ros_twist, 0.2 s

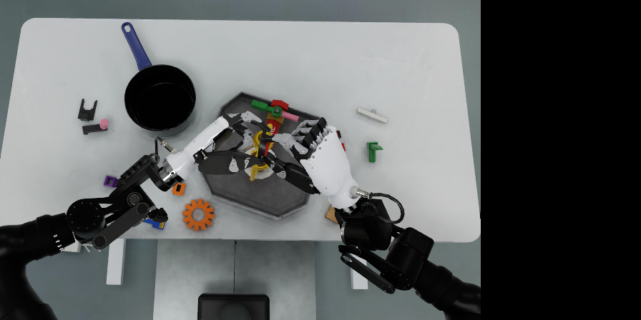R 370 -46 330, 12 99 0, 33 -4 94, 35, tips -54 109 197, -55 180 186, -64 128 153, -84 130 144, -104 131 134. L 374 -41 326, -25 -81 53, 97 -21 14, 45, tips 39 120 193, 42 188 193, 56 131 159, 76 135 150, 96 137 141. Camera 181 -6 993, 24 0 -97, 2 -100 0

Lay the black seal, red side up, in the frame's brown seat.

right_twist: {linear: {x: 0.000, y: 0.000, z: -0.002}, angular: {x: 0.00, y: 0.00, z: 0.00}}
right_gripper: {position: 0.000}
right_thumb: {thumb_x: 0.000, thumb_y: 0.000, thumb_z: 0.000}
right_index: {index_x: 0.000, index_y: 0.000, index_z: 0.000}
right_middle: {middle_x: 0.000, middle_y: 0.000, middle_z: 0.000}
right_ring: {ring_x: 0.000, ring_y: 0.000, ring_z: 0.000}
right_little: {little_x: 0.000, little_y: 0.000, little_z: 0.000}
left_twist: {linear: {x: 0.000, y: -0.001, z: 0.003}, angular: {x: 0.00, y: 0.01, z: -0.01}}
left_gripper: {position: 0.005}
left_thumb: {thumb_x: -0.001, thumb_y: 0.015, thumb_z: -0.003}
left_index: {index_x: 0.004, index_y: -0.014, index_z: 0.004}
left_middle: {middle_x: 0.000, middle_y: 0.000, middle_z: 0.000}
left_ring: {ring_x: 0.000, ring_y: 0.000, ring_z: 0.000}
left_little: {little_x: 0.000, little_y: 0.000, little_z: 0.000}
